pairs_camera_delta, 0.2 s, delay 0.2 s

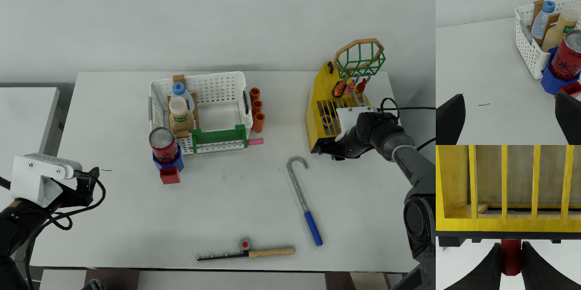R 317 26 874, 1 28 96, 99 -10 2, 15. L -277 48 639, 19 -46 87, 97 19 -12, 76. Camera 854, -3 -44 -90

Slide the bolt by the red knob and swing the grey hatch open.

R: position x=+14 y=+0 z=+3 rotation rx=+0.0 ry=+0.2 rz=+0.3 grip=-15 | L: position x=+0 y=+0 z=+0 rotation rx=+0.1 ry=-0.1 rz=+0.1 grip=+1
